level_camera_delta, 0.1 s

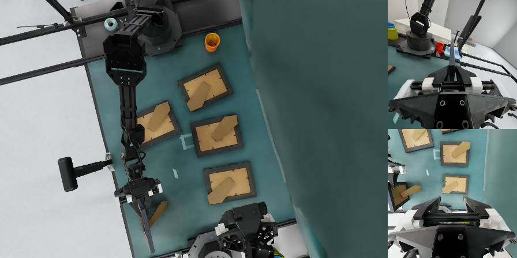R 128 667 -214, -8 95 31, 97 0 24, 65. L -169 786 -254, 18 17 -97, -92 -33 -23, 13. Camera 940, 0 100 4, 100 0 0

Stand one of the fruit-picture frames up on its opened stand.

R499499501500500500501 L500502500501500500487
